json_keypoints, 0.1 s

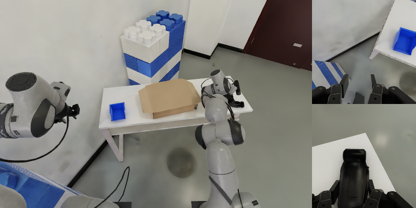R 704 -594 774, -13 -61 -78, -98 21 0, 54. L 351 424 1108, 29 16 -94, 50 -87 0, 43. Camera -54 8 1706, 63 1 -78, -1 -100 -1
{"right": {"points": [720.4, -521.3, 868.1, 740.8, -602.3, 774.3, 668.1, -586.3, 774.2]}, "left": {"points": [315.6, 404.7, 1221.1, 366.4, 396.9, 1108.2, 335.0, 451.9, 1108.0]}}

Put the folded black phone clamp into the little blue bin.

{"right": {"points": [723.8, -521.4, 866.3, 724.1, -599.2, 773.3, 690.4, -591.7, 773.3]}, "left": {"points": [315.6, 404.7, 1221.2, 366.6, 396.7, 1108.2, 335.0, 452.1, 1108.0]}}
